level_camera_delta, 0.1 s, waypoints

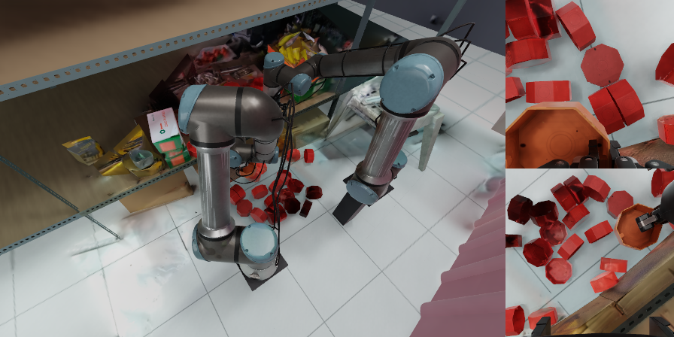R 81 774 811, 0 100 0, -99 1 11, 88. L -67 998 687, 0 100 0, -94 0 -33, 11. Camera 1279, 0 82 57, 100 0 0

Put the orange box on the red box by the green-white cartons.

R500501500500500501500 L480430470500447500489
